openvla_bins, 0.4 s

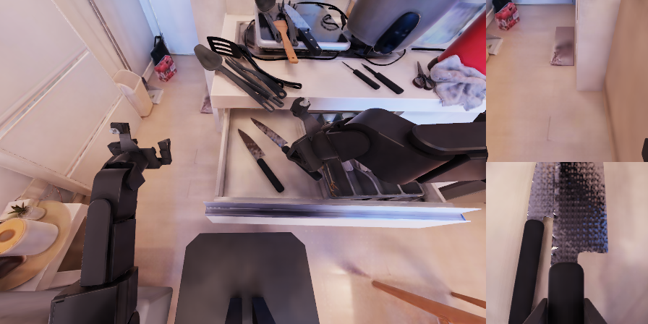R 129 -20 395, -34 14 93, 79 -49 37, 22. L -283 -61 478, -3 -62 79, 100 -1 3, 99. Base. Camera 282, 1 -50 -86

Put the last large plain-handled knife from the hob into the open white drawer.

114 136 153 135 134 148 0 128 128 128 128 128 128 253 128 128 128
